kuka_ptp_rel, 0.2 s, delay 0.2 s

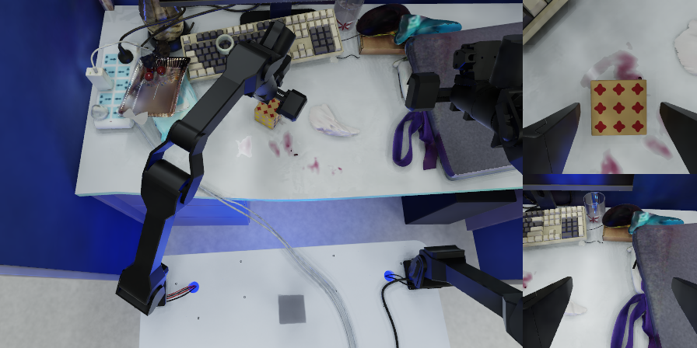R joints 0 68 73 -44 -1 1, 345 -305 277, 76 2 -65, 1 -100 -2, 86. L joints -35 133 123 -62 0 1, 431 10 92, 26 -18 -95, -58 -81 0, 67. Camera -6 58 835, 31 -2 -95, -6 -100 0

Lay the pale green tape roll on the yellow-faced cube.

L: PTP_REL {A1 2.03, A2 0.42, A3 -0.33, A4 4.04, A5 -0.48, A6 0.03}
L: GRIP(67.6)
